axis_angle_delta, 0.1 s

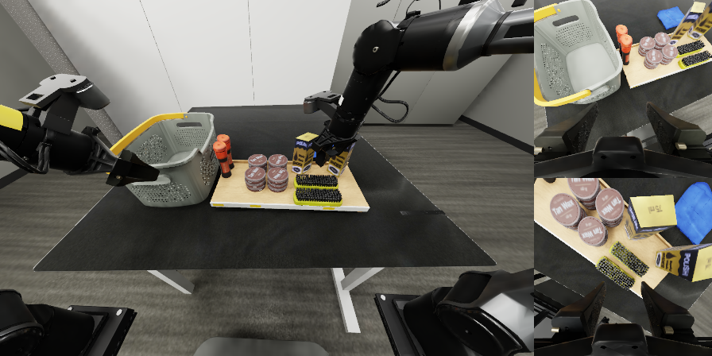R 313 -196 200, 18 5 -98, 56 -82 6, 60. L 222 222 251, 55 -24 -80, -41 -91 0, 83. Camera -22 -24 439, 73 -2 -68, -4 -100 -1

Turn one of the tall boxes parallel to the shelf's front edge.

right position: 1.4 -1.6 1.7; rotation: 0.15 -0.17 -0.97 21.1; gripper: 6.6
left position: 0.0 0.0 0.0; gripper: 8.4
